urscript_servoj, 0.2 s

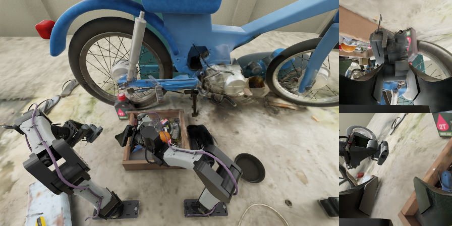R joints 50 92 47 38 -2 40, 285 185 207, 60 79 -12, 56 -52 -64, 74. L joints 47 101 91 -76 30 -94, 315 377 210, 41 -29 -86, 64 77 5, 44. Camera -91 -12 820, 64 -4 -76, -2 -100 3
servoj([0.8805, 1.6099, 0.8171, 0.6694, -0.0431, 0.6929]) # right
rq_move(38) # right
servoj([0.8203, 1.7573, 1.5958, -1.3250, 0.5208, -1.6329]) # left
rq_move(125) # left

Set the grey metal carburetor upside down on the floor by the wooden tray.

servoj([0.8967, 1.7796, 0.8913, 0.9506, -0.0397, 0.7608]) # right
rq_move(50) # right
servoj([0.8051, 1.6619, 1.5296, -1.1905, 0.6537, -1.7726]) # left
rq_move(255) # left
